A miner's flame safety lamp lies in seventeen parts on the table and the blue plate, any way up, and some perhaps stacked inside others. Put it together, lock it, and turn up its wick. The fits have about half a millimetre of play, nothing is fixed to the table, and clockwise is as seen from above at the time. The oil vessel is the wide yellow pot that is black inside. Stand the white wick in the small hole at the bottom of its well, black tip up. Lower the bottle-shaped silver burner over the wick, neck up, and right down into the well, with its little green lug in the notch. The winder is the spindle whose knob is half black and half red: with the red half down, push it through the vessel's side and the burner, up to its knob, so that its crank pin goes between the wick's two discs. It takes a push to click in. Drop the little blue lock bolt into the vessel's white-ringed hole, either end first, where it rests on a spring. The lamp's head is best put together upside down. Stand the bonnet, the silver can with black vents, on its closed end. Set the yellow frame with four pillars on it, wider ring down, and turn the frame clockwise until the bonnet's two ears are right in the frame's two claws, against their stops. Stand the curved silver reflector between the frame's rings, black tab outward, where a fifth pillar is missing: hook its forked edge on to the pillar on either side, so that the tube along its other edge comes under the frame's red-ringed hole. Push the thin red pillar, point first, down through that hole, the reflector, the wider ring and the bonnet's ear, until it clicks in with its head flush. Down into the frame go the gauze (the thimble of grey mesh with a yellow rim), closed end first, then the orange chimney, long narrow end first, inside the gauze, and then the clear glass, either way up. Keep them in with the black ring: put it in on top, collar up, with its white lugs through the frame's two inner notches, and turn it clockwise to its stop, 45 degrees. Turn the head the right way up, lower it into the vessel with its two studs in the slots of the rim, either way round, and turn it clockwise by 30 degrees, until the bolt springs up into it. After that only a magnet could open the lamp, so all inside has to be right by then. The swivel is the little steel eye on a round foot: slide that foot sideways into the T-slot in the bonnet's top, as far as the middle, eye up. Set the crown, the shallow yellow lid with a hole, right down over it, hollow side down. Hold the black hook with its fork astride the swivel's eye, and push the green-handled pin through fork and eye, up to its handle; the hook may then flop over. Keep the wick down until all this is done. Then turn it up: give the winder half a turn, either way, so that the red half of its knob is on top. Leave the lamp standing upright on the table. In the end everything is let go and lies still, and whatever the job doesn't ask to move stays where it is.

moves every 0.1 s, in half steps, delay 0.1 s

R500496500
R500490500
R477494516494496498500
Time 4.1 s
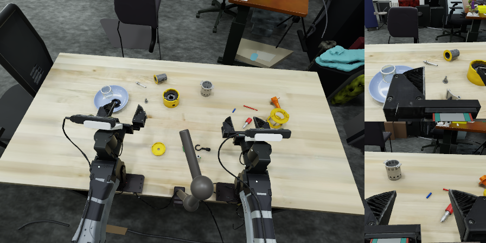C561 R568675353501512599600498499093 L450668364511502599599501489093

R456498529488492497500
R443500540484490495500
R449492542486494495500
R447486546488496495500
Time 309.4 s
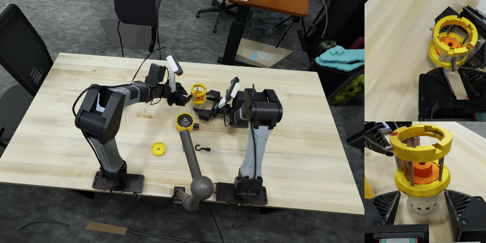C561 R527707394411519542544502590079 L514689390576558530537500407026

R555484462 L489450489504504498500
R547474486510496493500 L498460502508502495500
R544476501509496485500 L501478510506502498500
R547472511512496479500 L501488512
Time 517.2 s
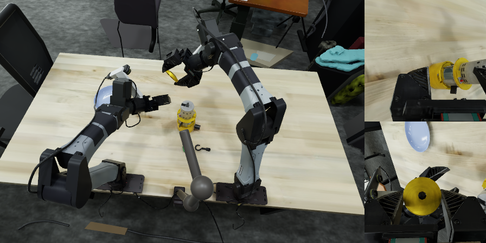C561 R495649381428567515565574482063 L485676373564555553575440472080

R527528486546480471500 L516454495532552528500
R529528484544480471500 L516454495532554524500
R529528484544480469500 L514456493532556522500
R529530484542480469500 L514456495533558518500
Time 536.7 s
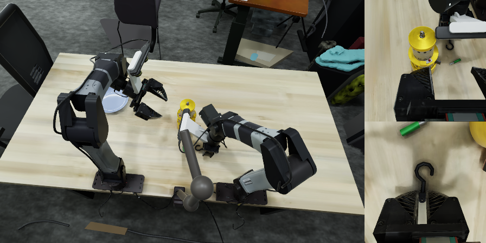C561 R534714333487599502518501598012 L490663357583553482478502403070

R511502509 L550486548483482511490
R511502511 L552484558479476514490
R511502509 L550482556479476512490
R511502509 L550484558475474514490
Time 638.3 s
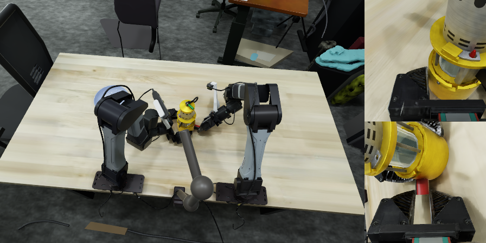C561 R525711357423558472526568569023 L514708365586533540542500409084

R498496502502500502490 L500500504
R498496502502500502495 L500500504
R498496502502500502495 L500500504
R498496502500500502495 L500500504
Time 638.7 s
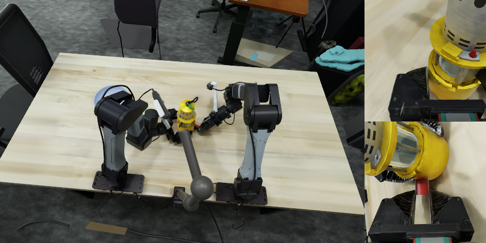C561 R525711357424558472526568569022 L514708365586533540542500409084

R498496502500500502505 L500500504
R498496502 L500500504
R498496502 L500500504
R498496502 L500500504
R498496502 L500500504
R498496502 L500500504
R498496502 L500500504
R498496502 L500500504
R498496504 L500500504
R498498504 L500500504
R498498504 L500500504
R498498504 L500500504
R498498504 L500500504
R497504510 L500500504
R497510518 L500500504
R493510519 L500500504
R489510519 L500500504
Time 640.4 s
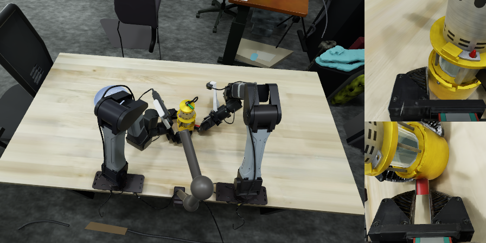C561 R525711358424558471525568569022 L514708365585533540543499410084

R487510519 L500500504
R485510517
R491506509514504497500
R494504500527502490500
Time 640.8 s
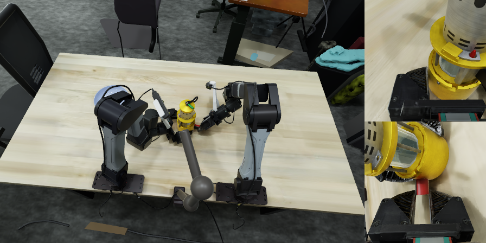C561 R525711358425559471525567570022 L514708365585533541543500410084

R496502496537504485500
R496502498539504481500
R496502498535504483500
R496502498533506484500
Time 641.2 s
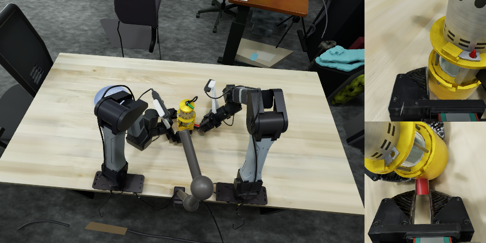C561 R525711359429569486529547584022 L514708365585533542544500410084

R496502498533506486500
R496502498535506485500
R496502498535506485500
R496500498535506485500
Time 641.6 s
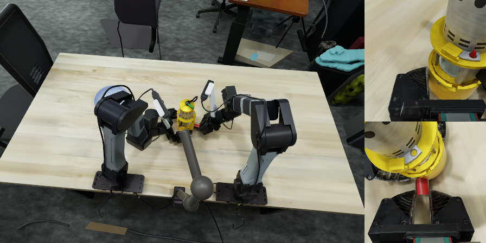C561 R526711359435576503532524592022 L514708365585533542544500410084

R496500498535506485500
R496500500535506485500
R496500500535506485500
R496500500537506487500
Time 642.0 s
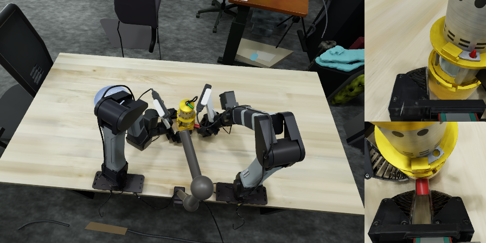C561 R526711360442579520533500594022 L514708365585533542544500410084

R496500498537506487500
R496498498537506487500
R496498498539506487500
R496498498539504487500
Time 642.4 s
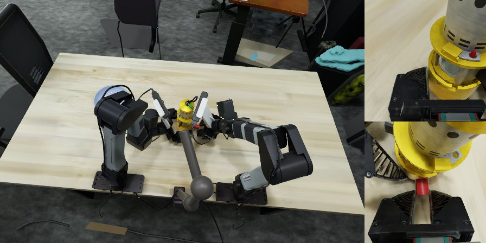C561 R526711360449577539532475591022 L514708365585533542544500410084

R496498498539504487500
R496498498539504487500
R500508494533504486500
R499516492527504486500
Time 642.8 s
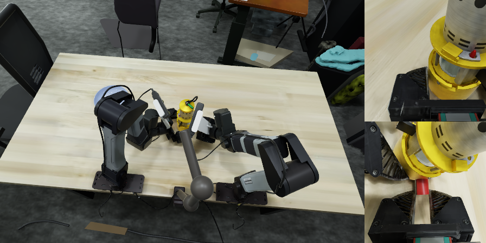C561 R526710360456570556529452583022 L514708365585533542544500410084

R501522490519504489500
R501522490511502491500
R501522490502502494500
R499522488
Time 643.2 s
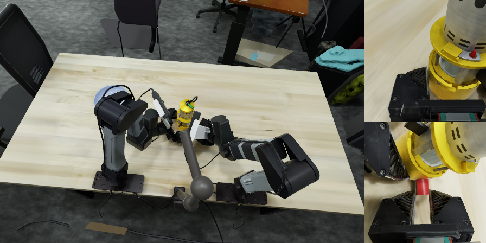C561 R526710361459564565527441576022 L514708365585533542544500410084

R499508490500500500500
R497496490502500506500
R497496490502498506500
R497498490500498506500
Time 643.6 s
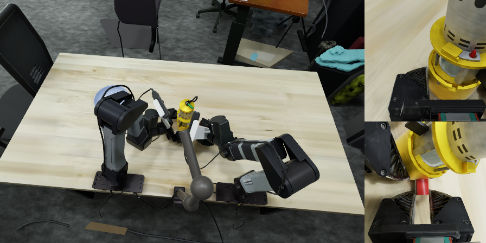C561 R526710361460564565527440576022 L514708365585533542544500410084

R495498490
R495498490500500506500
R495496490500500506500
R495498490500500506500
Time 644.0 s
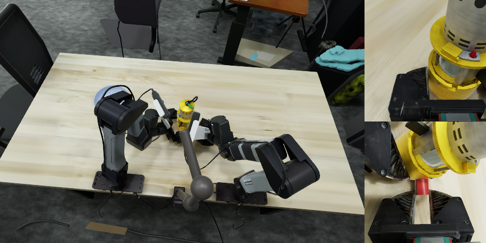C561 R526710360460564565526440575022 L514708365585533541544500410084

R495498492500500506500
R496498494
R494498496
R494498496 L498500504
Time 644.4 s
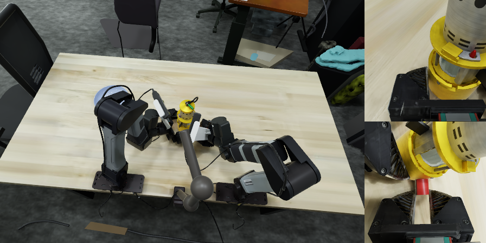C561 R526710360459564566528440575022 L514708365585533540543499410084

R494498498 L498500504
R494498498 L498500504
R494498498500498502516 L498500506502498500514
R494498498500498502516 L498500506502498500510
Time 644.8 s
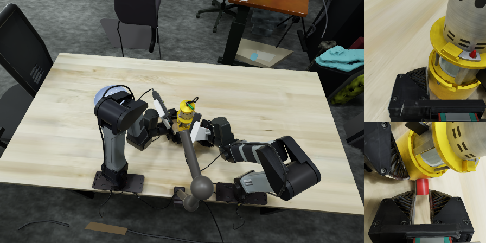C561 R526710359458563565528440575025 L514708364585533540543499409085

R504504502500500498510 L500498506502498500507
R523514508497508492500 L502490506506500500500
R521514506497508492500 L502490506506500500500
R519512507497508492500 L502490506506500500500
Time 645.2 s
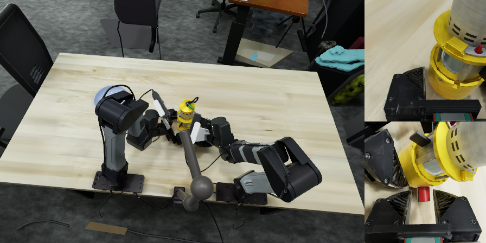C561 R523708358453561564527441576037 L514710365584535541544497410092

R519512507499508492500 L502488506506502500500
R517508509500508494500 L502490504506502500500
R515506509502506494500 L504488504506502500500
R511502507502504496500 L504488504
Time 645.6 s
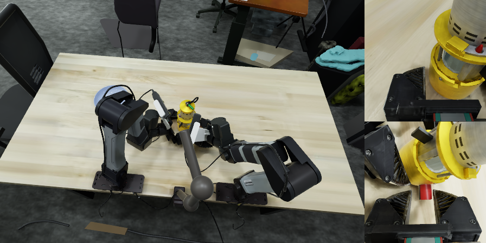C561 R524710358455563564527441576037 L514710365584535541544498410092

R509500507 L504488504
R504498506 L502490504
R502498504 L502492504
L502494502
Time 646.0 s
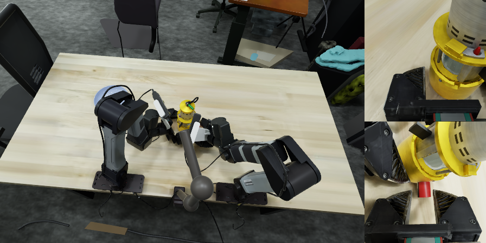C561 R525710359457563565527441576037 L514709365584535541544499410092

L502496502
hold
hold
hold
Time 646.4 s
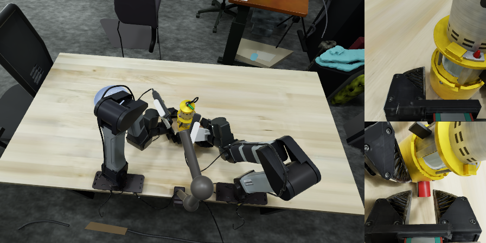C561 R525710359457563565527440576037 L514708366584534541544500410092

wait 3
L493496492
L485492487
R505488492 L476486480
R511478483 L466492470
R511444487502500506500 L455492465
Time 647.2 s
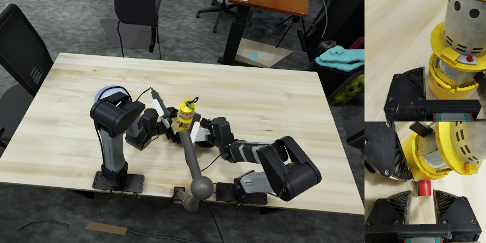C561 R526710358458564564527441576037 L513705364585532541543501410092

R510418495503498510500 L451488464
R500428504505498510500 L464492471
R506428496497496512500 L460484469
R520444474483496511500 L451486464
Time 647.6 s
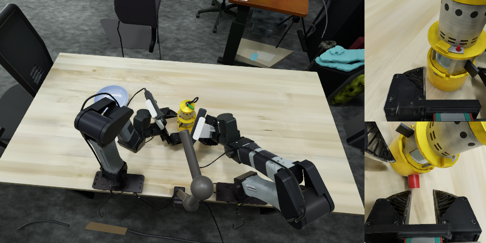C561 R529701357458565564529443577037 L507702361585533541544500410092

R516450479489496513500 L458484469
R507448481493492515500 L468482472
R508468467485492511500 L470496470
R511474465481492511500 L470498470
